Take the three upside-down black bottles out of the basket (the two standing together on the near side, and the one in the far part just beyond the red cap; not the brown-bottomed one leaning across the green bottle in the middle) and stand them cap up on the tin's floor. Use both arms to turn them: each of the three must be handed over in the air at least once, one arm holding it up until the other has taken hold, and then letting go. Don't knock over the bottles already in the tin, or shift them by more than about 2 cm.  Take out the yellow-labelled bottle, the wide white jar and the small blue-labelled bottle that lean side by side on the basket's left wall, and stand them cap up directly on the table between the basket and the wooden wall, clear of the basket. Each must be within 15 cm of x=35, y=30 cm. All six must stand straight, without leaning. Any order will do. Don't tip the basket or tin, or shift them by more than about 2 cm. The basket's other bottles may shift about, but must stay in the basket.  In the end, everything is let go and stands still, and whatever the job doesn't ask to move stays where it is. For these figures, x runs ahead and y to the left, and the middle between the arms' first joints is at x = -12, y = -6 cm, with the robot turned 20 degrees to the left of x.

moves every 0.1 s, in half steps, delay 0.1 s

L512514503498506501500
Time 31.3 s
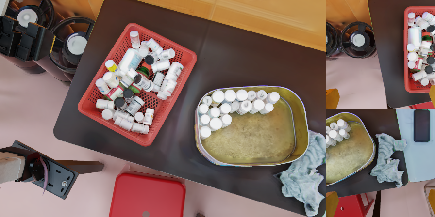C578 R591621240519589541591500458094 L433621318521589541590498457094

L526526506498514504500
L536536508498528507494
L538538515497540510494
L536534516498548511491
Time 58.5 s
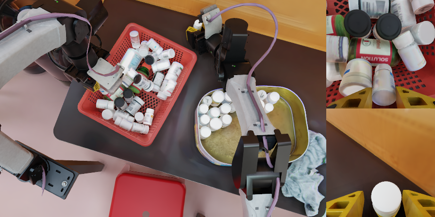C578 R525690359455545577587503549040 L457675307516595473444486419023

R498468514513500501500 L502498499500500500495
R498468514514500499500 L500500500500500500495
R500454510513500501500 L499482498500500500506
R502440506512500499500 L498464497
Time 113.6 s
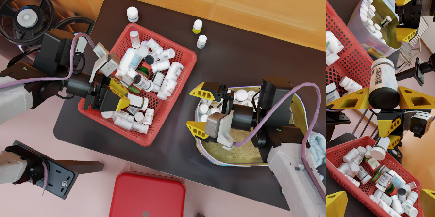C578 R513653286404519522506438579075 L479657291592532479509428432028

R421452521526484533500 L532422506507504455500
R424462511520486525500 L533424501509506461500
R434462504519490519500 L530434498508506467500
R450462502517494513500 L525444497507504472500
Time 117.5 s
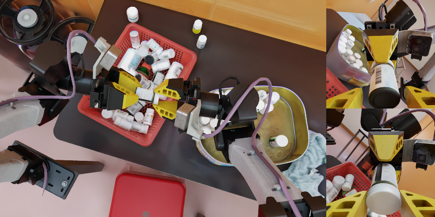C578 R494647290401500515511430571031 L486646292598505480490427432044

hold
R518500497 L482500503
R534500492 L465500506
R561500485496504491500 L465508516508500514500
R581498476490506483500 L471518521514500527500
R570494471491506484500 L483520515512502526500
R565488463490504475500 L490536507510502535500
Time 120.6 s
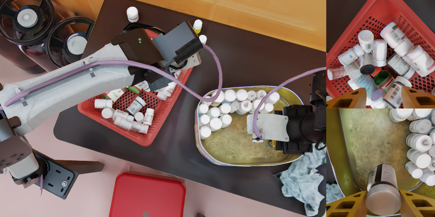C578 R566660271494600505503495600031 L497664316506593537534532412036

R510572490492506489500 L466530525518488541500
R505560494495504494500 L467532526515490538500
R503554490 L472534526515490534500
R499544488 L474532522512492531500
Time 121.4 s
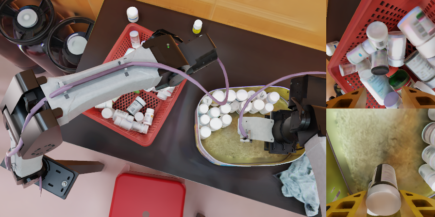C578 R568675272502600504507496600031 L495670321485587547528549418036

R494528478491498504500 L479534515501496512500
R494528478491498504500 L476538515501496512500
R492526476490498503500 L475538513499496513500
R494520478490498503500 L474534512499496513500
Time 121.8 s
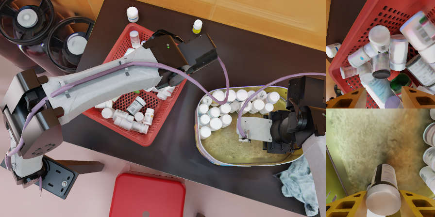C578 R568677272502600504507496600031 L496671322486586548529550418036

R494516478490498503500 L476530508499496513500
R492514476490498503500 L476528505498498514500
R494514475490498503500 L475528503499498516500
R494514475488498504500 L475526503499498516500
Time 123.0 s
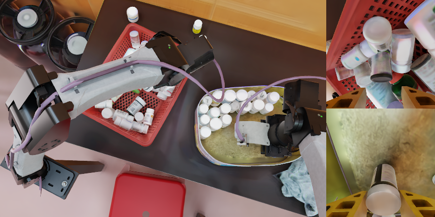C578 R568680269501600499506500600031 L493675324480585548527552419036

L502496499
L502496499
L502496499
L502496499
L502496499
L502496499
L502496499
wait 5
R501502502 L498502504
R501504502497500500500 L494508509502502496500
R501508502 L495516514
R501512502494500499500 L495516521502502493500
R501512502494500499500 L504508522504502492500
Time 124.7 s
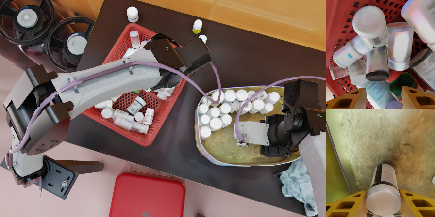C578 R567680269501600499506501600031 L491678323478585547525552418036

R503514500492500499500 L507506520504502492500
R504514502493502498500 L509506516504502492500
R505512504493502498500 L509504516502502493500
R504510502493502498500 L506506515502500493500
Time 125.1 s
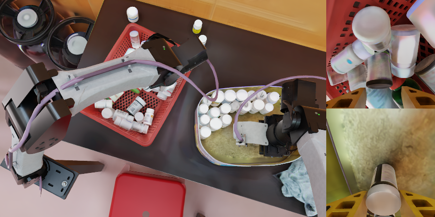C578 R567681269500600497505503600031 L490680325479585548525552419036

R505512504493502498500 L505508516502500493500
R507512502495502496500 L505512514
R506512501495502496500 L505512514
R507510502495502496500 L507508512
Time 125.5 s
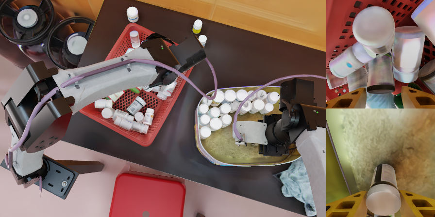C578 R567681269500600496505504600031 L490681326480585549526553419036

R506510501495502496500 L507506510
R507508502495502496500 L506506508
R507508502 L505506506
R506506501 L505506506
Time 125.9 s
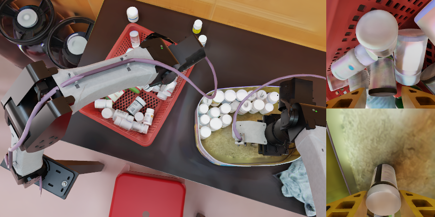C578 R567682269501600495505505600031 L490681327481585549526553419036

R504504499 L505506506
R503504500 L504506505
R503504500 L504506502
R503504500 L503506500
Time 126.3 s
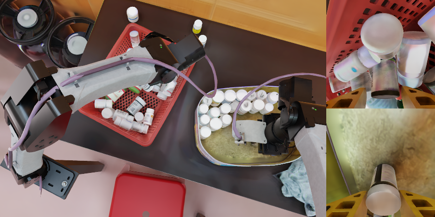C578 R567682269501600494505506600031 L490681328482585550527553420036

R503504500 L502506499
R503504500 L500506497
R503504500 L499506498
R503504500 L499506498
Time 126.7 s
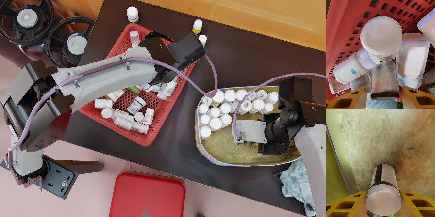C578 R567682269501600494506506600031 L491681328483585550527553419036

R503504500
R503504500
R503504500
R503504500
R503504500500500500519 L500502500500500503486
R503504500500500500519 L500502500500500503486
R500502500500500500513 L500504500500500503492
R497492502 L500502500500500503494
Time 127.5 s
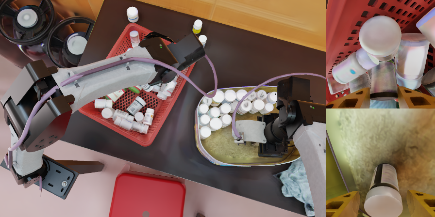C578 R568684269502600492506508600049 L491681328483585550527553419028

R496490501 L500502500498500501495
R497490500 L500502500498500501495
R497472500 L495488494498500501505
R496456501 L492474486
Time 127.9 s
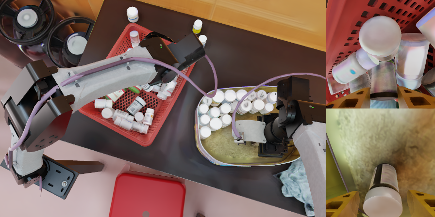C578 R568684269503600492506508600050 L491681328482585549527552419028

R496422501505498504500 L489446478
R496394501509498506500 L484418472
R493382498517494517500 L486392473492504489500
R486384491524488527500 L492372479485510476500
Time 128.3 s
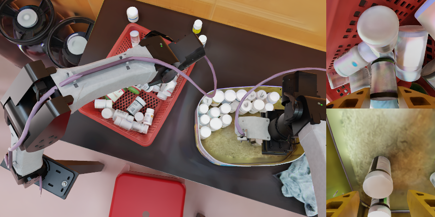C578 R568676271502600495506505600050 L489679326480586547525551418028

R479404485529482536505 L501374482478514464500
R471418487531480539505 L504390482473518460500
R454432491533476542505 L505414469469522461500
R442442492535474544500 L511430455467526462500
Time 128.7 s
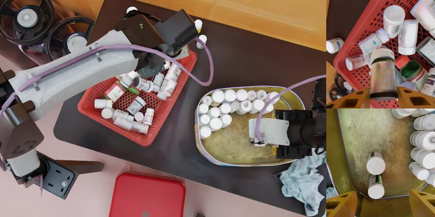C578 R567661270488599510502490599055 L488665325494592538528538412028

R434454494536474543500 L519438441466528460500
R430456499541476542500 L523436436468526456500
R428460503543478543506 L522436435469526454500
R428460506546478543506 L519440431469524454500
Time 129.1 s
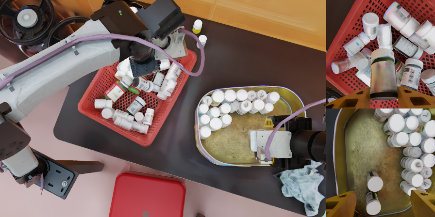C578 R559656267468592521496476597058 L490660318511597521523518404028

R428464510548480542505 L517450428467526455500
R428466510549480543500 L519458424465526456500
R428464513551480542500 L519462424465526456500
R428462513551480542500 L521460423467526455500
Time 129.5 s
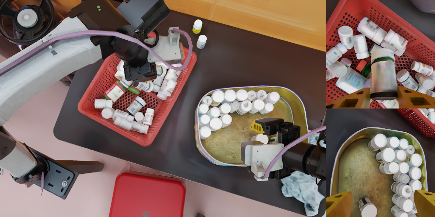C578 R549655266449580532495460591064 L491657310528596502516498401028

R428458513553480543506 L521456423467526452500
R428458513553480543506 L523452426469526451500
R428456513553480543505 L524448428470526448500
R427452511553478543500 L527448428470524448500
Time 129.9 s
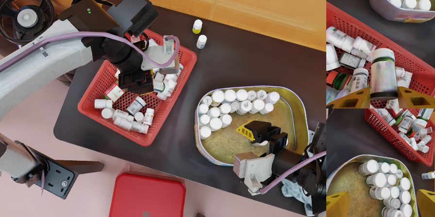C578 R540655265433561541499443582070 L492656301541589481506477403028

R427450511553480543500 L526448427468524446500
R428448510555480544500 L524446428470524445500
R428446510555480544505 L523442429470524445500
R431440511555480544505 L523440429470524445500
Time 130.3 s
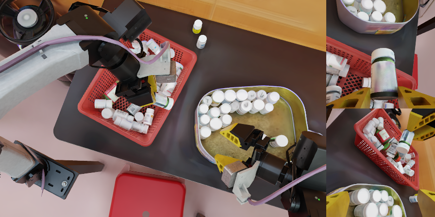C578 R530655264420539545506430571072 L494655291553576462493460409028

R427436516556480543500 L522438425470524445500
R426432517557480540500 L519440424471522447500
R442440515547484530500 L515442439479518454500
R441448514539486523500 L514442448489512461500
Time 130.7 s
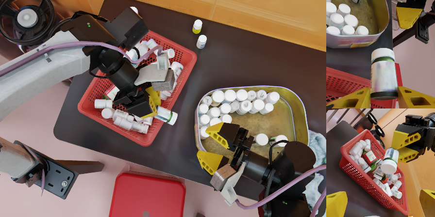C578 R520653266412516545515421559075 L496653283561559447479447418028

R447448512533490518500 L513444451494510468500
R456450515528494512500 L511448450496508471500
R468460514521500509500 L509450459495506476500
R479470513516502505500 L506456468495504479500
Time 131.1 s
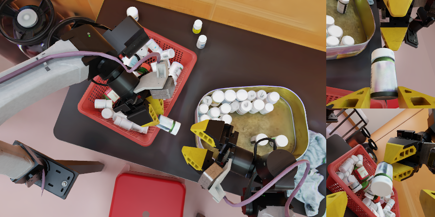C578 R512650267408504540518416552075 L497651278563552443471447420027

R483478515512502503500 L505460476497502482500
R485482516511502502500 L503462480497502482500
R483484517508502501500 L501462482498502484500
R481482519508502501500 L501462482498504484500
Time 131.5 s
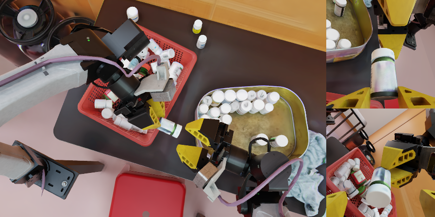C578 R509649268408502539519416550075 L498650276564551442471447421027

R481482519508504501500 L500464483498504484500
R485484516508504501500 L501468484498504487500
R491488514508504501500 L500480490499502491500
R497486512508504501500 L501492494
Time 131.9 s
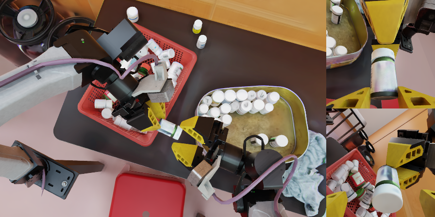C578 R506648269408502539519415550075 L498646275566547442467448421027

R498486511508502501500
R497484510508502501500
R497484510508502501500
R498486507508502501500
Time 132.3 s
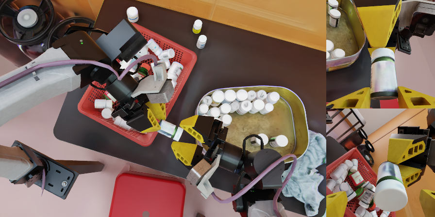C578 R506648269408502540520415549076 L498645274567545441466448422027

R498490504
R500494503
hold
hold
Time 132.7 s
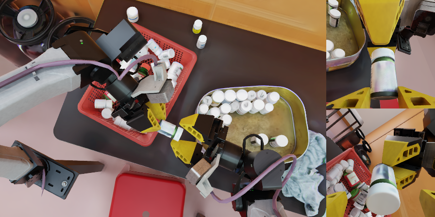C578 R506646270409500541520414546076 L498645274567545441466448422027

hold
hold
hold
R499504496497498500482
R500504493497498500482
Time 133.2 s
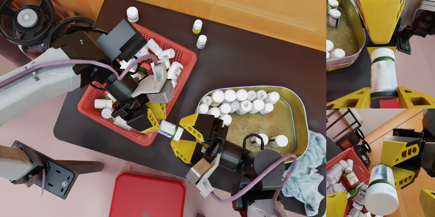C578 R506646270409500541520413546076 L498645274567545441466448422027

R500504493497500500460
R500504493497498500465
R500504493497498500480
R501502494500500500494
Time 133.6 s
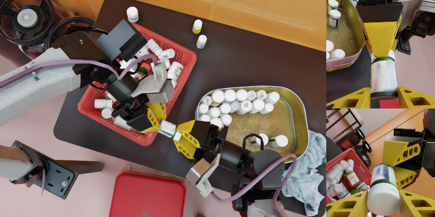C578 R506646270409500541520414546030 L498645274567545441466448422027

R501502494500500500495
R501502494500500500495
R501502494500500500505
R501502494
R501502494 L498502501500500500517
R499502496 L498502501498500501517
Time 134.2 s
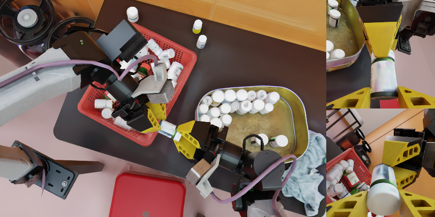C578 R506647270409500541520414546029 L498645274567545441466449422030

L500502503498500501511
R500496500
R500496500
R500496500
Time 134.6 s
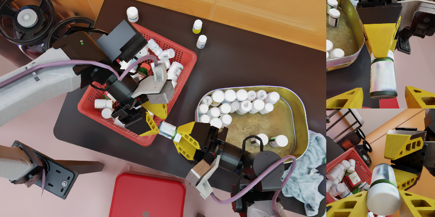C578 R506647269409501541520414547029 L498645274567545441466448422044

R516496495 L495500504
R535496490499500498500 L490498507
R556496489489504488500 L481494511
R570498491479508478500 L475492516
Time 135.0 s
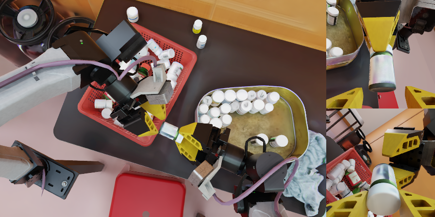C578 R509647269409501542520414547029 L497645274566546440466448422044

R567504493470510470500 L467488519
R558514498462510465500 L463486520
R552534494451512464500 L459484518
R553548488445514461500 L457484516
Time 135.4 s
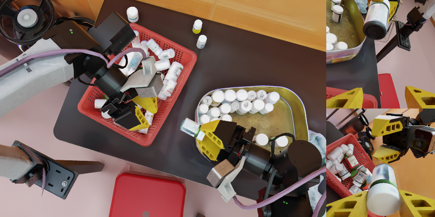C578 R519641270414516548512414550029 L492644277567546442467449421044

R557546483445516461500 L459484512
R557538480446516460500 L461484511
R559534479447516462500 L464486509
R559534479447516462500 L468488506
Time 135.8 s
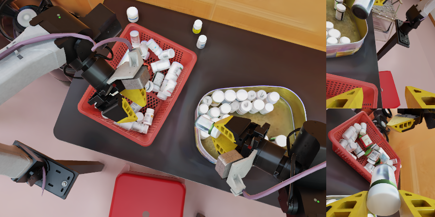C578 R527642271424541550503425566029 L486643281567546442466449421044

R562540480446518460500 L478492501
R562540480446518460500 L489494498
R564538478447518462500 L496496498
R565536480447518462500 L497496500
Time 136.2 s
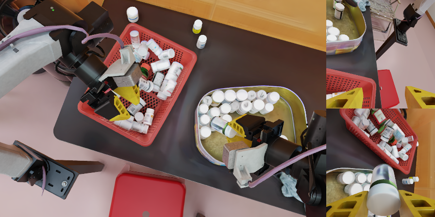C578 R536643271439564547497439579029 L483642281567545441465449421044

R564540478447518462500 L498496501
R564544478449518460500 L500496503
R560550476450518462500
R555554477450518462500
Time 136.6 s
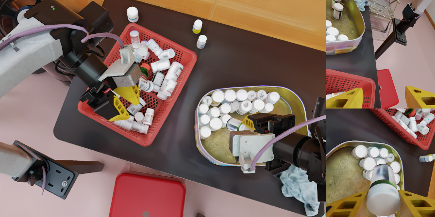C578 R545646272457582537495457590029 L483641281566545440464449422044

R548558477450520462500
R539560479450520462500
R530562480452520461500
R527562480452522461500
